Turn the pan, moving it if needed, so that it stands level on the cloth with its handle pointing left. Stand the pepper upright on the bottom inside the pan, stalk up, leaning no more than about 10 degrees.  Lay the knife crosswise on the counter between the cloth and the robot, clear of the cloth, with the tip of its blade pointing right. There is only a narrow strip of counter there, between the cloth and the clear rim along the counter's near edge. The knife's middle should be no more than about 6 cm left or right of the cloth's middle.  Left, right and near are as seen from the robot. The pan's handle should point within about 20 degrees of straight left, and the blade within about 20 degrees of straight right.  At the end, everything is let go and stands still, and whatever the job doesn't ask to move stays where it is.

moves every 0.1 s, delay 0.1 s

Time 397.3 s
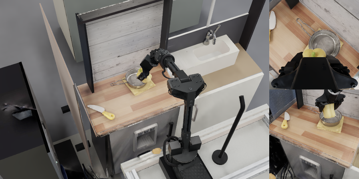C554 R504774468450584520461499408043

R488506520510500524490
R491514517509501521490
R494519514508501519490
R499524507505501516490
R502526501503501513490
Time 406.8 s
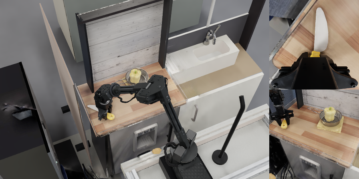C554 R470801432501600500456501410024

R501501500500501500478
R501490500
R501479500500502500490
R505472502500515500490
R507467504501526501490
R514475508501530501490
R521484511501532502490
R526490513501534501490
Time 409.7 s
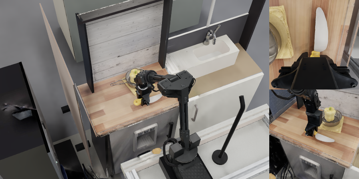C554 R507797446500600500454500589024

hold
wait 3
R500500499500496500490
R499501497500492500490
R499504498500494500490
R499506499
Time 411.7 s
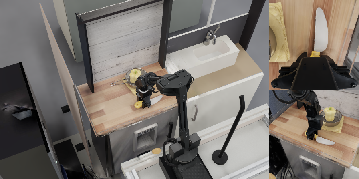C554 R507801446500600500449500586032

hold
hold
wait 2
R500490501
R502479501
R515472507
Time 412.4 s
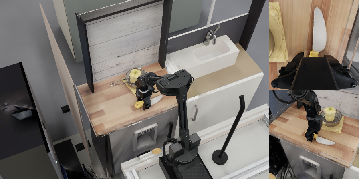C554 R508799444502600496449505586040

R526468515
R536472520503502502500
R539478521503503502500
R532484517502504501500
R524487514502503500500
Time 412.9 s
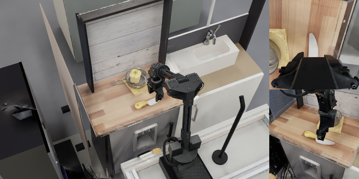C554 R521790450501600496447504585040

R513491508
R506493504
R502495503
R501495502
R501495502
R501495502
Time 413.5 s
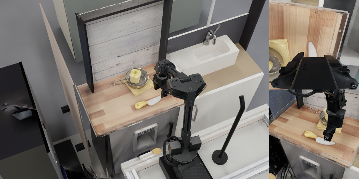C554 R525788452501600497449503586040

R501497502
R500498501
hold
hold
hold
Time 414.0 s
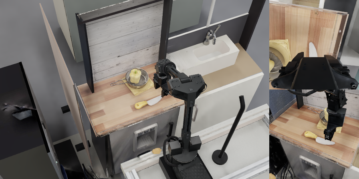C554 R525787452501600497449503586040

hold
hold
hold
hold
hold
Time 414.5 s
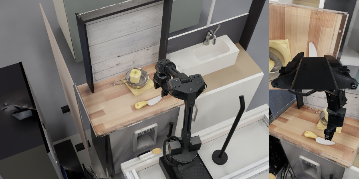C554 R525787452501600497449503586040

hold
hold
hold
hold
hold
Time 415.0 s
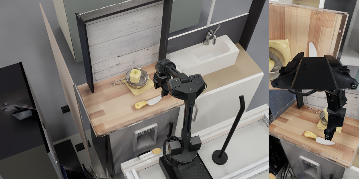C554 R525787452501600497449503586040

done
